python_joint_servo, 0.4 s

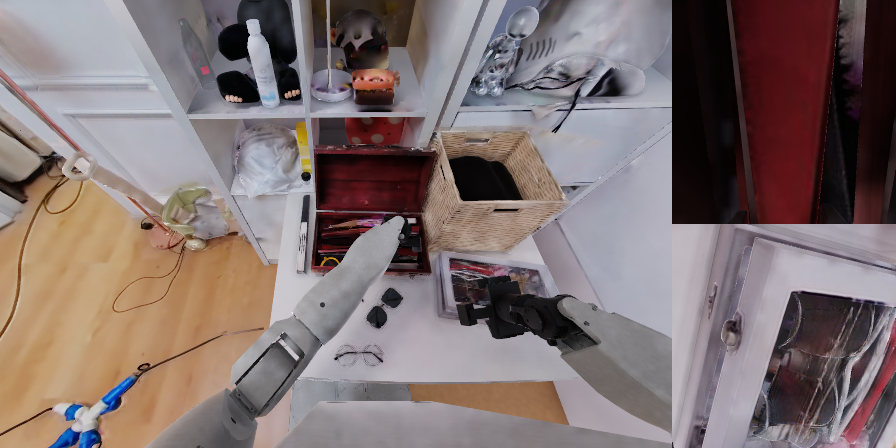R joints 30 -63 7 136 45 -36 65, 325 -302 177, 34 -2 -94, 93 14 33, 80. L joints 20 2 -43 -78 -77 39 80, 538 -93 39, 20 -2 -98, -98 5 -20, 25. Torso joints -248. Base. Head 0 58. Camera 160 60 804, 53 0 -85, 0 -100 0
right.servo_j([0.518, -1.096, 0.120, 2.370, 0.782, -0.631, 1.129])
right.gripper.move(0.080)
left.servo_j([0.347, 0.032, -0.759, -1.361, -1.338, 0.676, 1.396])
left.gripper.move(0.025)
torso.move(-0.248)
base.move(0.000, 0.000, 0.000)
head.move(0.000, 1.004)

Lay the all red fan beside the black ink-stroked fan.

right.gripper.move(0.079)
left.servo_j([0.345, 0.032, -0.759, -1.362, -1.338, 0.676, 1.393])
left.gripper.move(0.012)
